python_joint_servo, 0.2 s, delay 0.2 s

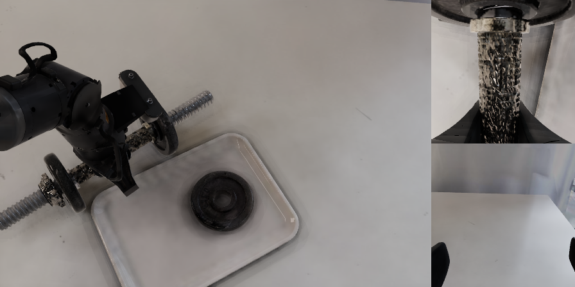R joints -9 0 0 0 12 -5, 186 -303 198, 99 -5 -14, -3 -100 8, 100. L joints -22 113 -73 1 44 27, 385 169 35, 15 -2 -99, -74 -67 -10, 23. Camera 92 -18 647, 48 5 -88, 11 -99 0
right.servo_j([-0.163, 0.000, -0.007, 0.006, 0.203, -0.092])
right.gripper.move(0.100)
left.servo_j([-0.392, 1.980, -1.278, 0.016, 0.760, 0.470])
left.gripper.move(0.023)

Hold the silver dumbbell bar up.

left.servo_j([-0.383, 1.913, -1.284, -0.010, 0.769, 0.501])
left.gripper.move(0.000)
